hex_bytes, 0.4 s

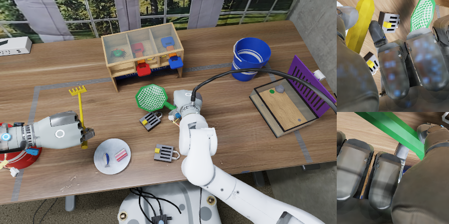R 17 694 378, -11 99 14, -36 9 -93, 15, tips -53 -149 231, -51 -173 232, -23 -143 136, -2 -144 133, 17 -150 125. L -269 617 255, -6 79 61, 91 -20 35, 14, tips -74 152 216, -76 176 219, -45 148 126, -24 151 123, -4 157 116. Camera 772, 0 89 47, 100 1 0

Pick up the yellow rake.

AAB6D08AA8D07F58C6FFF80080080080080080080080080080080080080080080086E91E6FA70C67E670FFF800800800800800800800800800800800800800800800
